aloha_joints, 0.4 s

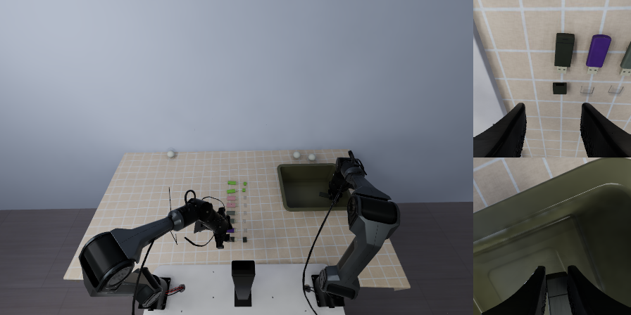R joints -15 111 -74 -7 61 100, 338 -415 71, -4 -12 -99, -93 36 -1, 19. L joints -41 87 -49 -26 45 -117, 170 43 95, -6 -37 -93, 100 -1 -6, 41. Camera -70 9 866, 62 0 -78, -1 -100 -1
[-0.721, 1.522, -0.852, -0.452, 0.778, -2.045, 0.41, -0.267, 1.929, -1.294, -0.129, 1.058, 1.745, 0.19]

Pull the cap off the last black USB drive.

[-0.721, 1.522, -0.852, -0.452, 0.778, -2.045, 0.42, -0.228, 1.742, -1.274, -0.057, 1.137, 1.691, 0.00]
